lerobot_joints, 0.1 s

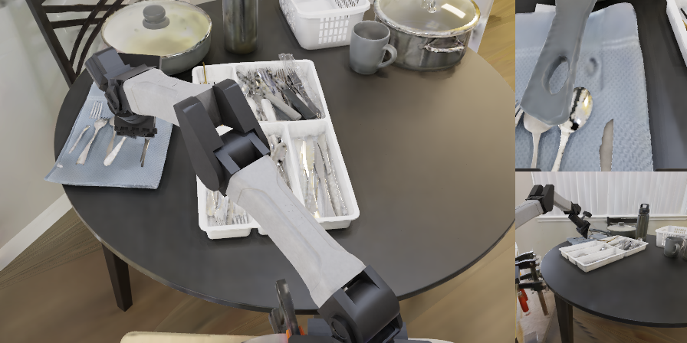R joints 43 163 143 -33 25 35, 498 402 47, 69 7 -73, 3 -100 -7, 22. Camera -354 125 819, 70 3 -71, 5 -100 0
{"j1.pos": 43.2, "j2.pos": 162.8, "j3.pos": 142.7, "j4.pos": -32.9, "j5.pos": 24.9, "j6.pos": 34.9, "grip.pos": 30}

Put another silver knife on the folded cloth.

{"j1.pos": 41.3, "j2.pos": 154.2, "j3.pos": 134.7, "j4.pos": -34.2, "j5.pos": 22.7, "j6.pos": 30.6, "grip.pos": 30}
